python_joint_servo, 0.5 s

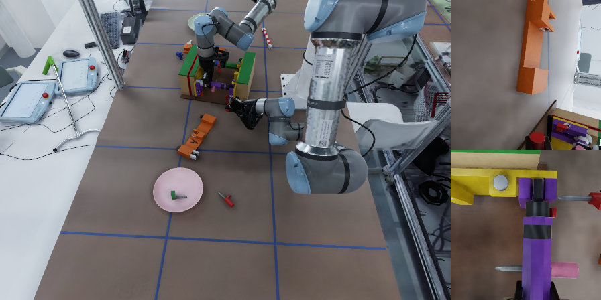R joints 33 -27 67 -90 115 -105, 501 63 102, -5 4 -100, 18 98 3, 31. L joints -8 -101 -92 -163 -46 -141, 399 189 65, 77 -40 -49, 50 -8 86, 16. Camera 377 1112 1026, 3 -58 -82, -100 -4 0
right.servo_j([0.568, -0.467, 1.176, -1.578, 2.013, -1.829])
right.gripper.move(0.031)
left.servo_j([-0.143, -1.768, -1.598, -2.850, -0.801, -2.458])
left.gripper.move(0.016)

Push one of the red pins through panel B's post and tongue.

right.servo_j([0.566, -0.495, 1.185, -1.520, 2.016, -1.813])
right.gripper.move(0.000)
left.gripper.move(0.000)
